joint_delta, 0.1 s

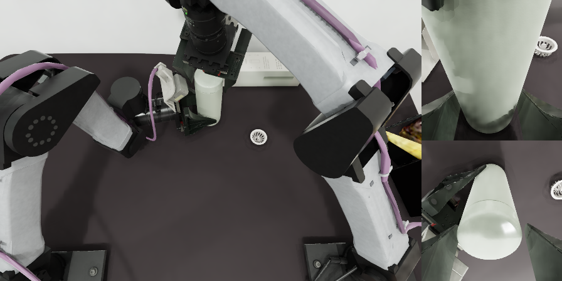R joints 42 140 151 -94 15 61, 356 -12 158, 26 -13 -96, -35 -94 3, 72. L joints -26 136 50 84 53 0, 357 -13 37, 20 -98 -2, -98 -20 2, 60. Camera 54 0 549, 39 -3 -92, -3 -100 2

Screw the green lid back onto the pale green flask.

R499449427561483378501 L500502499501509502459
